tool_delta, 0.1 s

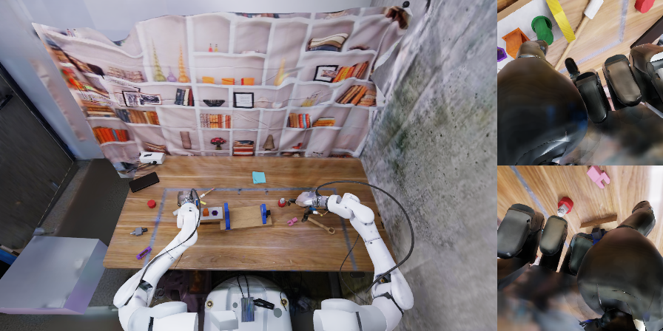R 265 1102 585, -30 94 -18, 52 0 -85, 91, tips 32 -116 241, 30 -226 240, 36 -146 143, 59 -145 137, 72 -151 119. L -257 1131 625, -10 99 0, -49 -5 87, 30, tips -44 153 224, -43 194 222, -21 159 126, 2 160 127, 18 171 111. Camera 1289, 1 78 62, 100 -2 0

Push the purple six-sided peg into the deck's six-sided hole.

R500500500500500500501t500499500i500501500m500500500 L530498487491506497517t497493502i497508502
